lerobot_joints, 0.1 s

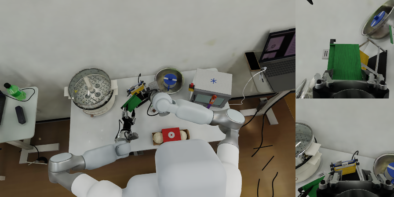R joints 6 64 -38 104 117 -35 76, 597 21 330, 68 18 -71, 27 -96 0, 46. L joints 10 -39 74 -102 -25 17 -54, 560 140 163, 96 -20 -18, -26 -51 -82, 67. Camera 14 57 1409, 43 -3 -90, -11 -99 -2
{"right_j1.pos": 6.4, "right_j2.pos": 63.6, "right_j3.pos": -38.0, "right_j4.pos": 103.6, "right_j5.pos": 117.5, "right_j6.pos": -34.7, "right_j7.pos": 75.9, "right_grip.pos": 51, "left_j1.pos": 10.1, "left_j2.pos": -39.1, "left_j3.pos": 74.3, "left_j4.pos": -101.9, "left_j5.pos": -24.8, "left_j6.pos": 17.0, "left_j7.pos": -54.2, "left_grip.pos": 75}

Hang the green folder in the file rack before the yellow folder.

{"right_j1.pos": 6.4, "right_j2.pos": 63.6, "right_j3.pos": -38.0, "right_j4.pos": 103.6, "right_j5.pos": 117.5, "right_j6.pos": -34.7, "right_j7.pos": 75.9, "right_grip.pos": 50, "left_j1.pos": 6.3, "left_j2.pos": -41.4, "left_j3.pos": 76.1, "left_j4.pos": -98.0, "left_j5.pos": -10.9, "left_j6.pos": 22.7, "left_j7.pos": -49.5, "left_grip.pos": 30}
